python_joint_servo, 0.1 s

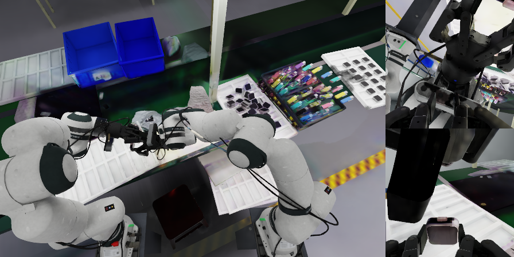R joints 37 44 19 -97 124 145 -153, 399 323 156, 4 96 -28, 100 -6 -5, 47. L joints 21 -5 -8 -146 -63 97 -63, 389 238 274, -6 -92 -40, 92 11 -39, 30. Camera -104 3 1147, 52 0 -86, -4 -100 -2
right.servo_j([0.650, 0.767, 0.340, -1.695, 2.160, 2.526, -2.678])
right.gripper.move(0.047)
left.servo_j([0.372, -0.091, -0.139, -2.549, -1.099, 1.697, -1.097])
left.gripper.move(0.030)

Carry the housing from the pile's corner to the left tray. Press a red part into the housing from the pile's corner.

right.servo_j([0.753, 0.887, 0.251, -1.577, 2.198, 2.582, -2.705])
right.gripper.move(0.008)
left.servo_j([0.387, -0.218, -0.120, -2.575, -1.034, 1.614, -1.182])
